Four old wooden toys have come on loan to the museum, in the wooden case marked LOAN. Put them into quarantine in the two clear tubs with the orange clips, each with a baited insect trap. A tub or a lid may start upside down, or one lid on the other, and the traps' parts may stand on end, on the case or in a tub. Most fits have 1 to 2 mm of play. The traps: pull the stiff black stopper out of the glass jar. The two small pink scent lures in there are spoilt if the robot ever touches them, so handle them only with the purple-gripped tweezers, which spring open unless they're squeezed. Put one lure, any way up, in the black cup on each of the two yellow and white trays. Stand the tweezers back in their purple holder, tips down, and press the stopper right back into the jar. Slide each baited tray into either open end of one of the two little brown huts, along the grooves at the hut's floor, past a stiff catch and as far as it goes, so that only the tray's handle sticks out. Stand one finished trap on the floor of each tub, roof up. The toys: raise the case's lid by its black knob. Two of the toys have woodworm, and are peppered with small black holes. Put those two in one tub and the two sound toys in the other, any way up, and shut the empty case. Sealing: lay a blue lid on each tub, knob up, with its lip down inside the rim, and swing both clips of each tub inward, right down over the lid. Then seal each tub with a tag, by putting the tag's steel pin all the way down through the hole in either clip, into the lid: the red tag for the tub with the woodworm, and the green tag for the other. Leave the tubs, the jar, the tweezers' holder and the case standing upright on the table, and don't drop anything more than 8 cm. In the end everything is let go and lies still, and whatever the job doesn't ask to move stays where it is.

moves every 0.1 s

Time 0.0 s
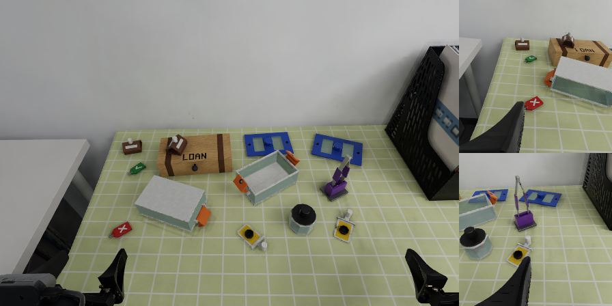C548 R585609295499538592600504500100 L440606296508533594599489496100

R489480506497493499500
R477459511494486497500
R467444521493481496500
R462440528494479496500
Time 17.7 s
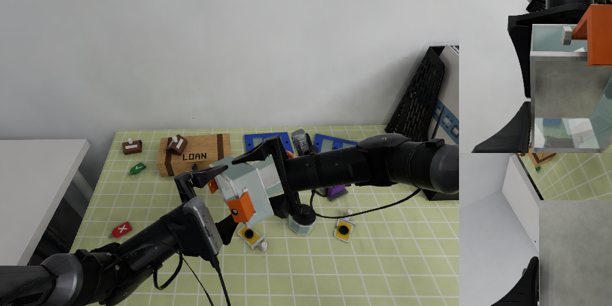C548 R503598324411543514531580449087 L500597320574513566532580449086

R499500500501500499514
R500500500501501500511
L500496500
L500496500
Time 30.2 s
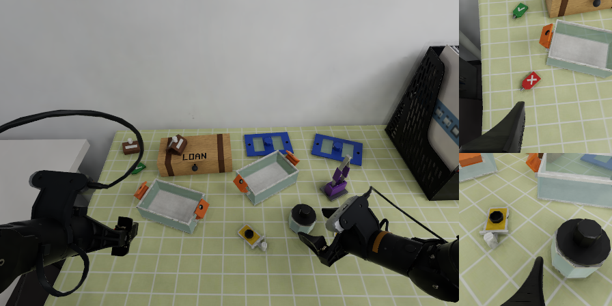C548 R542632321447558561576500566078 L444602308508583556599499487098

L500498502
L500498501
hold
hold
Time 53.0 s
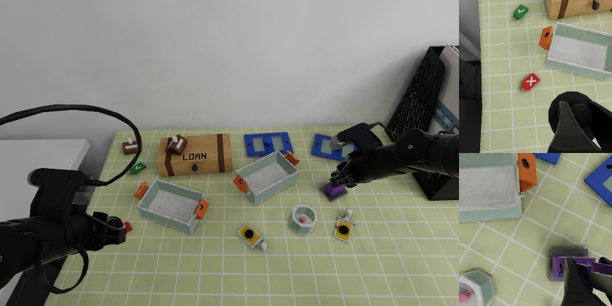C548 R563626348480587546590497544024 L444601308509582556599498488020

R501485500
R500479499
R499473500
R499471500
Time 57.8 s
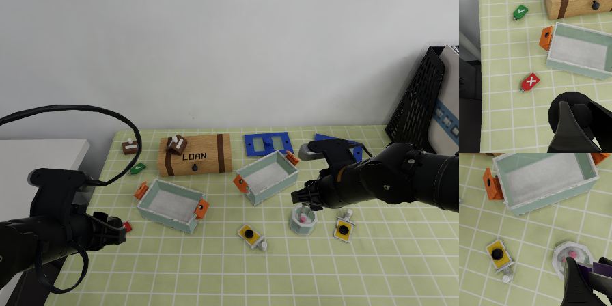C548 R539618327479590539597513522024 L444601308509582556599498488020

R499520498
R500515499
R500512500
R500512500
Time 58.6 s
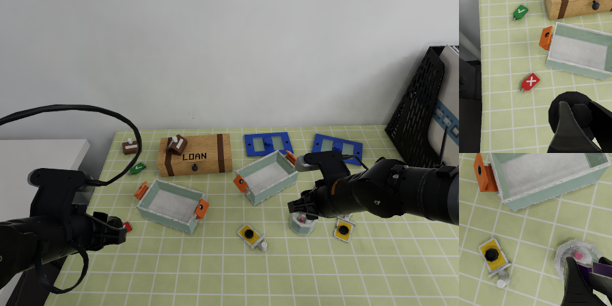C548 R538624326479590539597513522024 L444601308509582556599498488020

R500509500
R500507500
R501505499
R501505499
R501505499
R501505499
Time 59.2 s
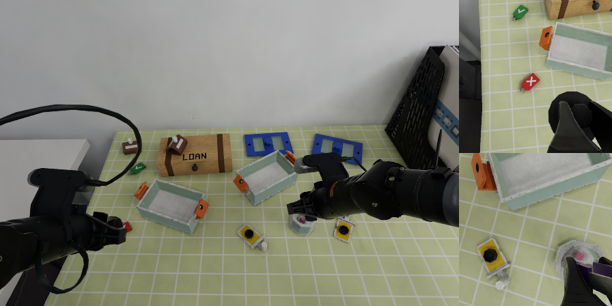C548 R538625326480590539597512522024 L444601308509582556599498488020

R501504499
R501503500
hold
hold
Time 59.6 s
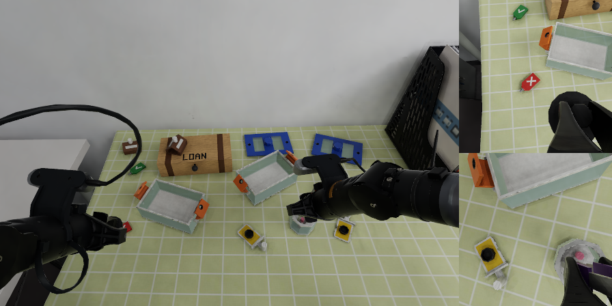C548 R538626326480590538597512522024 L444601308509582556599498488020

hold
hold
R500499500501500500493
R500499500501500500493
R500500500500500500495
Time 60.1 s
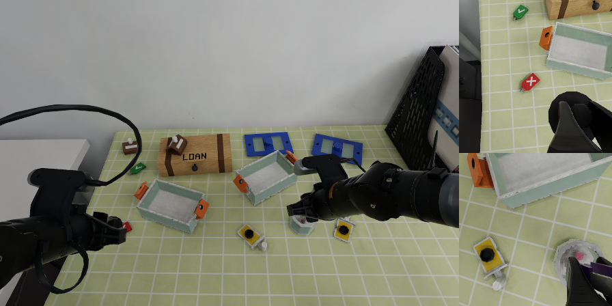C548 R538626326480590538597511522020 L444601308509582556599498488020

hold
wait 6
R501487501
R503475503
R504465504
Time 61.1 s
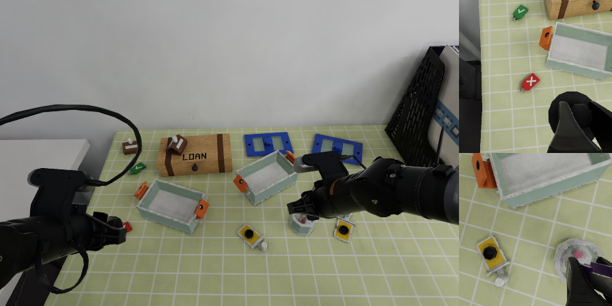C548 R538623326480591538597511523020 L444601308509582556599498488020

R505460505
R498465502501501499500
R490470499502500499500
R477485495503499498500
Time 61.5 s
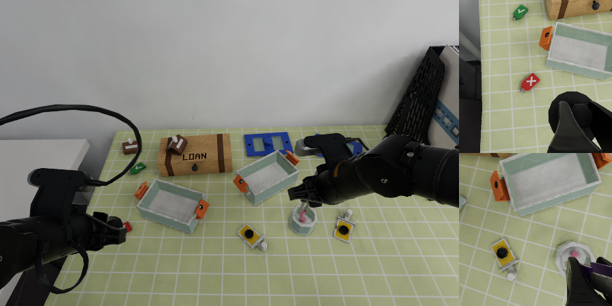C548 R536613326480590538597511524020 L444601308509582556599498488020

R468498493504498497500
R465506493505498497500
R464512493505498497500
R462511494505498498500
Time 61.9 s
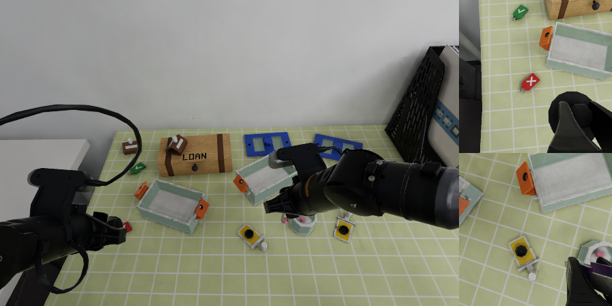C548 R525616323483590540596506527020 L444601308509582556599498488020

R462509496506498499500
R472505499505499499500
R477503500504499500500
R479502500504499500500
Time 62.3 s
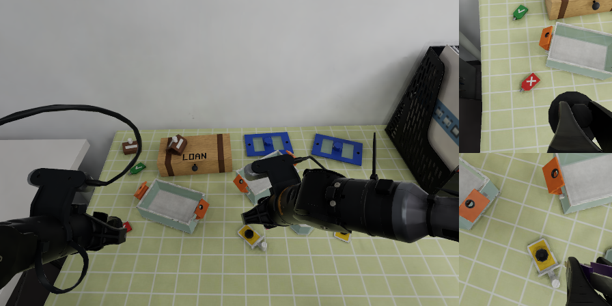C548 R516619321484589543596503529020 L444601308509582556599498488020

R480502499504499499500
R482502500503499499500
R486501500
R490501501502500499500
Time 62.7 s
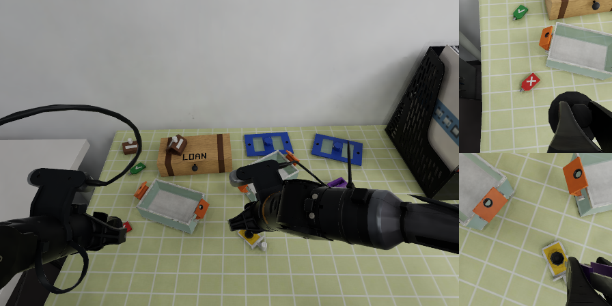C548 R511621320483588545595502531020 L444601308509582556599498488020

R491501501
R492501501503500499500
R493501500503500499500
R494500501
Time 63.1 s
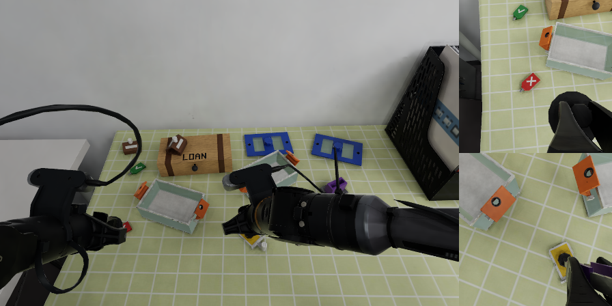C548 R508622319484587546595502531020 L444601308509582556599498488020

R496499502
R497498502
R499497503
R499497503
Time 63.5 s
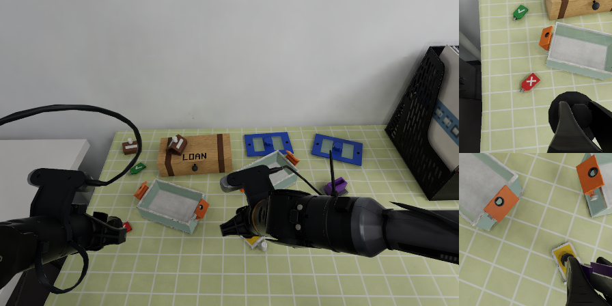C548 R507622319484587546595502531020 L444601308509582556599498488020

R500497503
R500498503
R500498502
hold
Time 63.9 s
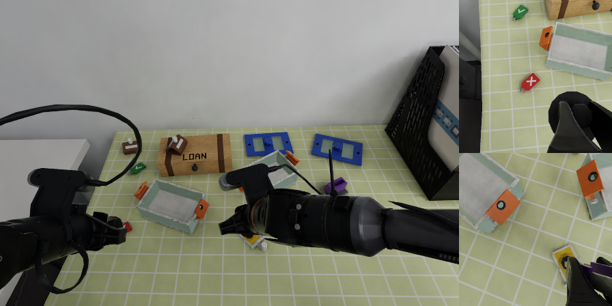C548 R507622320483587547595501531020 L444601308509582556599498488020

hold
hold
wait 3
R501501500500500499500
R502502500500500498500
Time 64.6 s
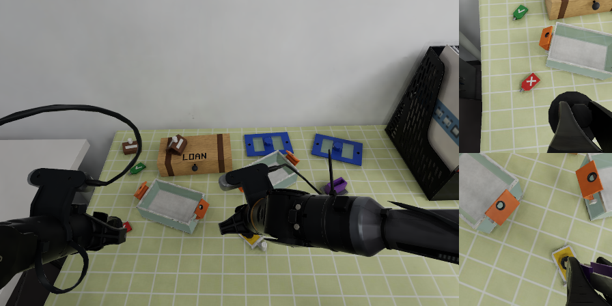C548 R507622320484587547595501531020 L444601308509582556599498488020

R502503500
R501505501
R500506500
R500507500
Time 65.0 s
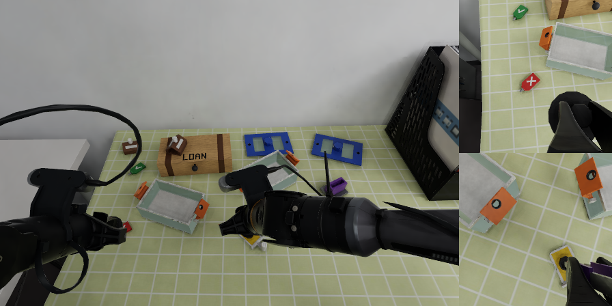C548 R507623320486587547595499531020 L444601308509582556599498488020

R501508500
R500508499
R500507498
R500505498
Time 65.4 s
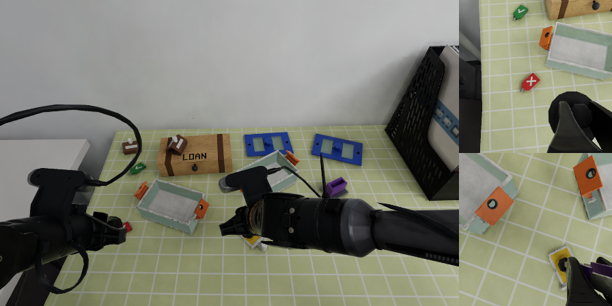C548 R508624321487587548595498530020 L444601308509582556599498488020

R500504498
R500504498
R499504498
R500503498
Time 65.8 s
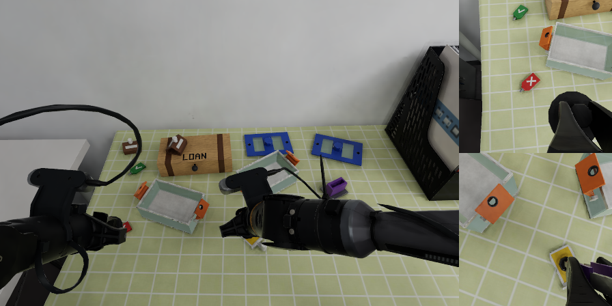C548 R508625320486587547595499530020 L444601308509582556599498488020

hold
hold
hold
hold
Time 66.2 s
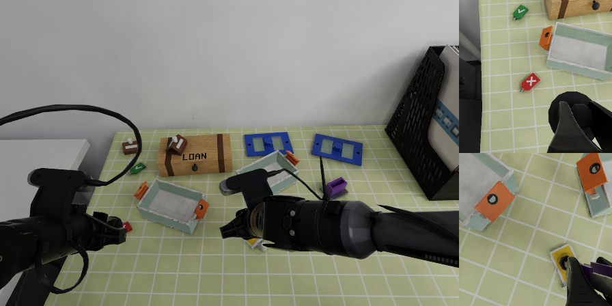C548 R508625320486587547595499531020 L444601308509582556599498488020

R500499500500500500505
R500499500500500500505
hold
hold
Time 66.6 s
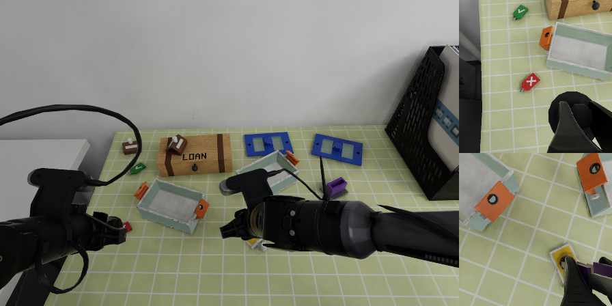C548 R508625320486587547595499531025 L444601308509582556599498488020

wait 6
R500491500
R500481500
R501472500
R501467501
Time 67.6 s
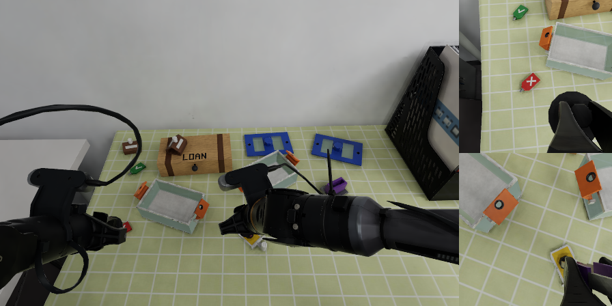C548 R507620320485587547595499531025 L444601308509582556599498488020

R516473502500502500500
R531480504
R536487504499503499500
R542495505499504499500
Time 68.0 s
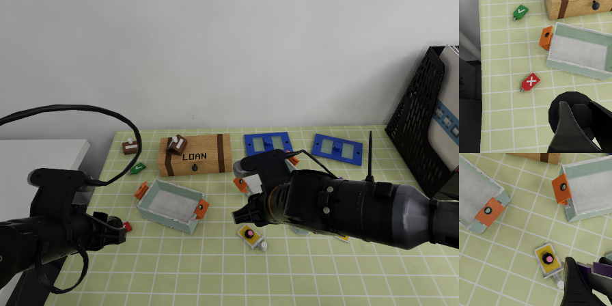C548 R515613321486587548595499530025 L444601308509582556599498488020

R544499505499504499500
R544500505499504499500
R531500504
R525499504500502501500
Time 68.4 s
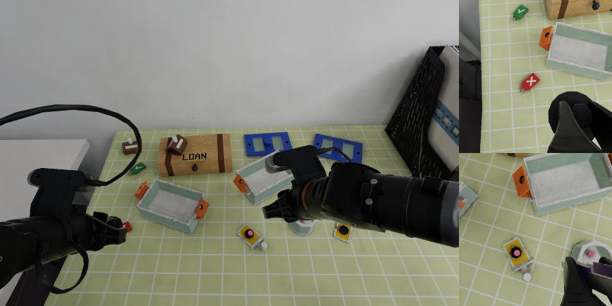C548 R528613322490587548597498526025 L444601308509582556599498488020

R522499503
R521499503
R518500503500501501500
R514500502
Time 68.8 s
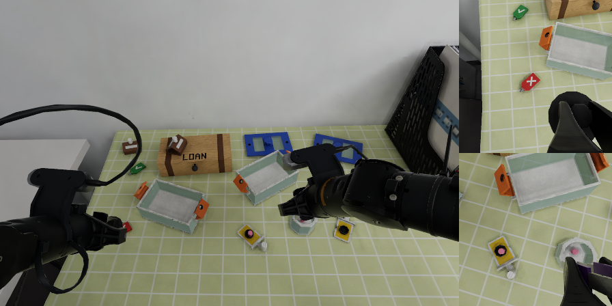C548 R535613323490587548597498524025 L444601308509582556599498488020

R511500502
R510499502500501501500
R509499502
R509499502
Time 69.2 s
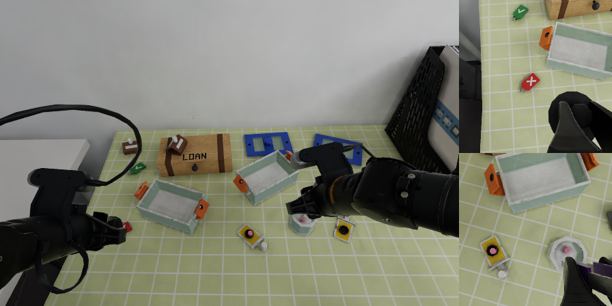C548 R538613323491587548597498523025 L444601308509582556599498488020

R509500501500501502500
R506500501
R503500501
hold
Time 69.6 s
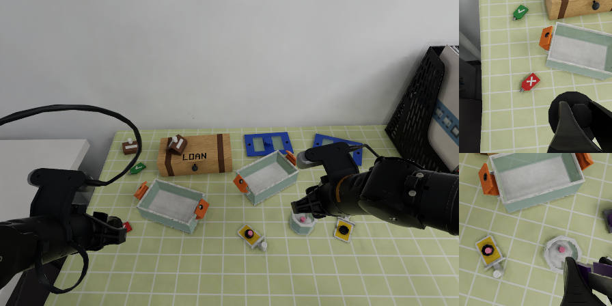C548 R540613323490587548597498523025 L444601308509582556599498488020

hold
hold
R496500506504501500500
R493502511507501499500
R494505510507501499500
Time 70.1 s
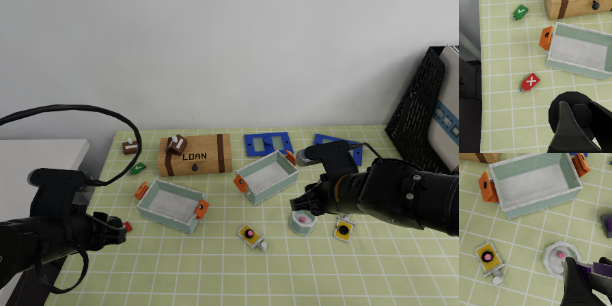C548 R540613326491585552598498521025 L444601308509582556599498488020

R495509506504500498500
R497513503
R498516501
R499520501
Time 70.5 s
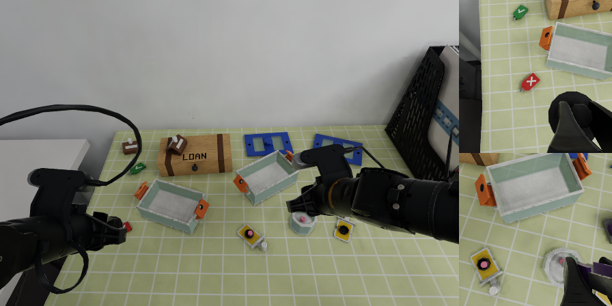C548 R539616327492584554598496521025 L444601308509582556599498488020

R499521501
R499519501
R499513501
R499511501
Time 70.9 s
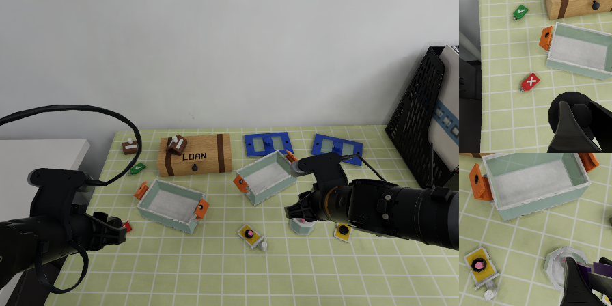C548 R539621327492584554598496521025 L444601308509582556599498488020

R499511501
R500513501
R500513500
R500513500
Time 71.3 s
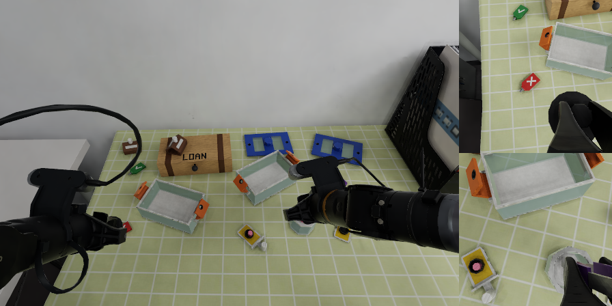C548 R539623327491584554598496521025 L444601308509582556599498488020

R500511500
R500508500
R500506500
R500505500
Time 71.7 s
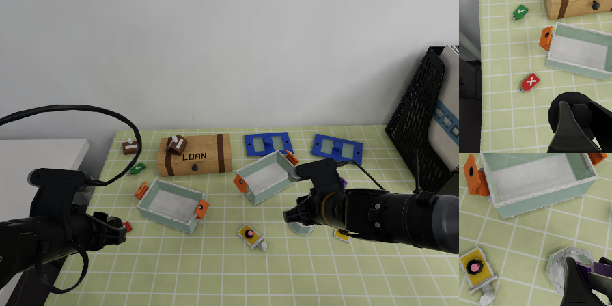C548 R539625327491584554598496521025 L444601308509582556599498488020

R501504500
R501504500
R501504500
R501504500
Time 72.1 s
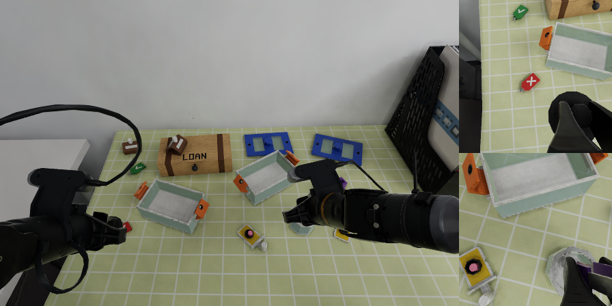C548 R539625327492584554598496522025 L444601308509582556599498488020

R500502500
hold
hold
hold
R500500500500500500492
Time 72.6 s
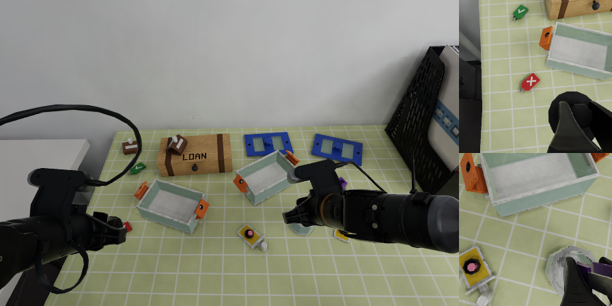C548 R539626327492584554597495522024 L444601308509582556599498488020

R500500500500500500492
R500500500500500500495
hold
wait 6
R500488499
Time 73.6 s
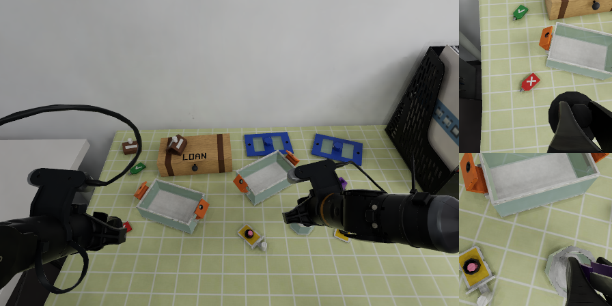C548 R539626327492584554597495522020 L444601308509582556599498488020

R499476498
R499465497
R500459498
R508465496499501500500
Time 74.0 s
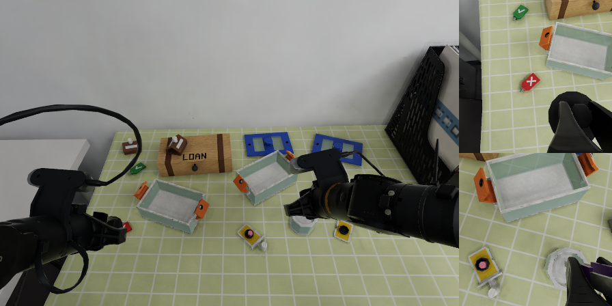C548 R539617327491584554597496522020 L444601308509582556599498488020

R516472494498502501500
R526490493498503501500
R534503493498505502500
R537513493497505502500
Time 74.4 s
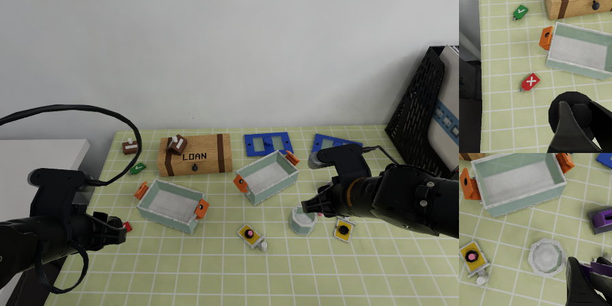C548 R547615324494585552598496518020 L444601308509582556599498488020

R526511495498503502500
R519507496499502503500
R516506497500501503500
R516505497500501503500
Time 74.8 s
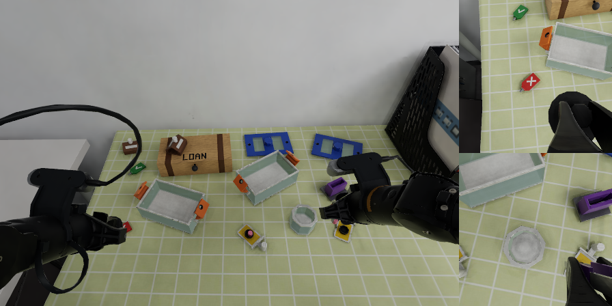C548 R555619323494587550599498515020 L444601308509582556599498488020

R513504498
R510503499500501502500
R508502499
R507501499
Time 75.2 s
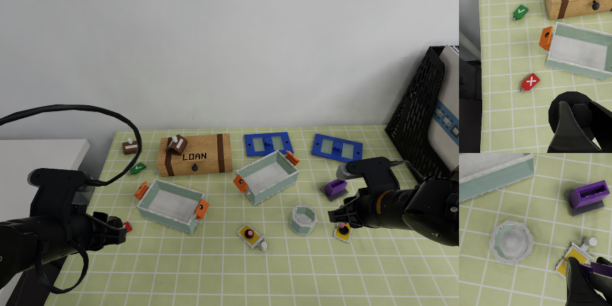C548 R559621322494587549599498515020 L444601308509582556599498488020

R507500499501501502500
R507500500
R507500500500502502500
R504499500
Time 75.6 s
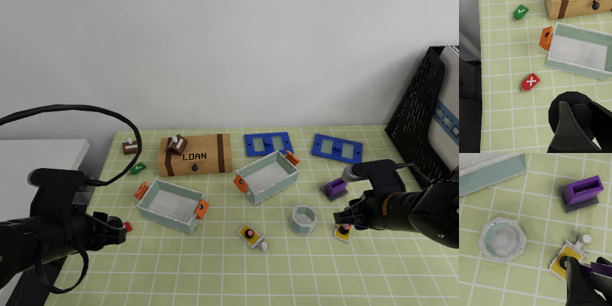C548 R562622321495587548599499513020 L444601308509582556599498488020

R501498500
R500498500
R500497500
R500497501
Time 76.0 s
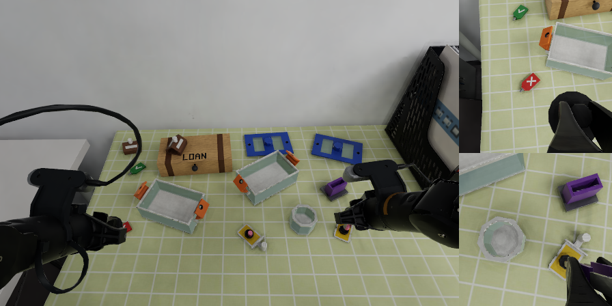C548 R562622321495588548599499513020 L444601308509582556599498488020

R499497501
R499497501
R499498501
hold
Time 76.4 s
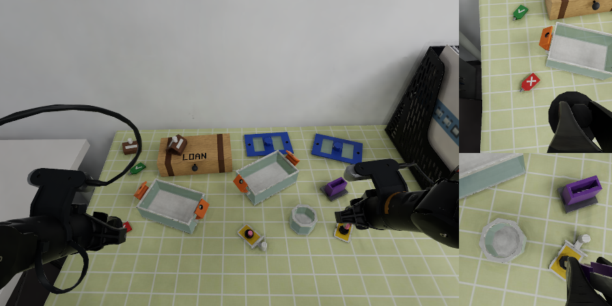C548 R562622321494587549599500513020 L444601308509582556599498488020

hold
hold
R500500500501499500500
R501501500
R501503500
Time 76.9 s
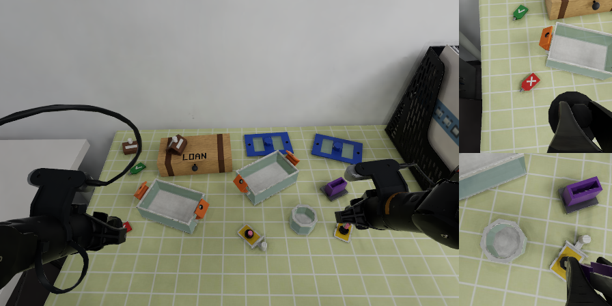C548 R562622321493587549599501513020 L444601308509582556599498488020

R501505500
R500507500
R501508500
R501509500
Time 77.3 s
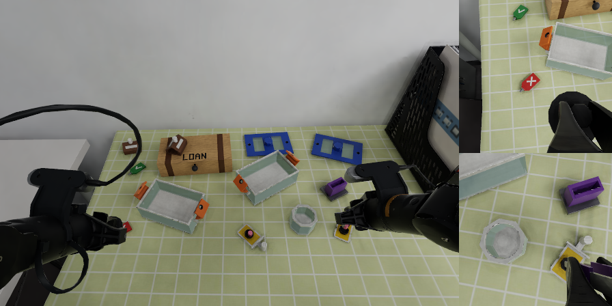C548 R561623322492586550599501513020 L444601308509582556599498488020

R501510499
R501509499
R501507499
R500505500
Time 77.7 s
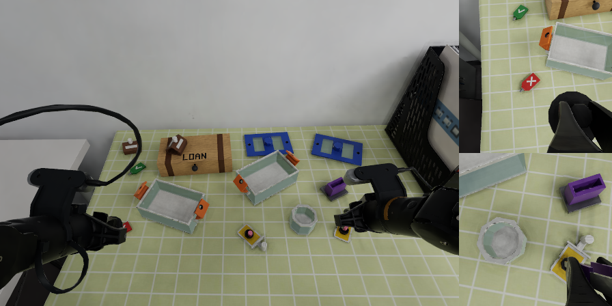C548 R562624321492586550599501513020 L444601308509582556599498488020

R500504500
R500504499
R500503499
hold
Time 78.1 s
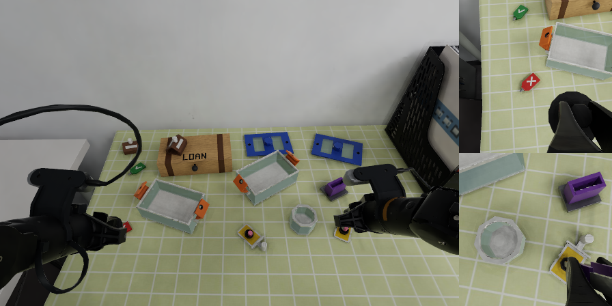C548 R562625321493586550599500513020 L444601308509582556599498488020

hold
R500501500500500500505
R500501500500500500505
hold
